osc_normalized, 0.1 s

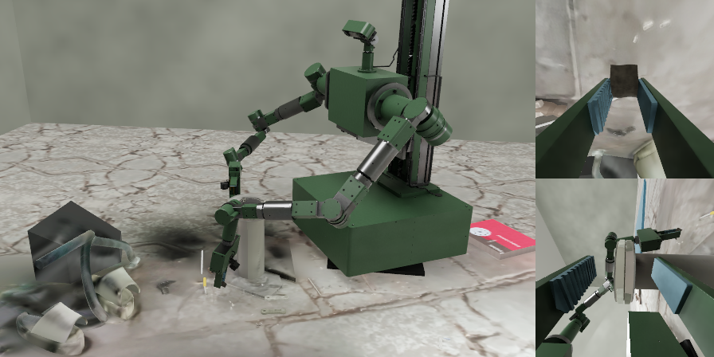R 473 -112 271, 33 95 0, 1 0 -100, 64. L 603 147 66, 17 -12 -98, 58 81 0, 29. Camera 983 1679 1008, -32 -88 -34, -94 34 0

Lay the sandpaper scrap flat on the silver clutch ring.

[0.000, 0.000, 0.000, 0.000, 0.000, 0.000, -0.50, 0.007, 0.007, 0.124, 0.005, 0.010, -0.038, 0.49]
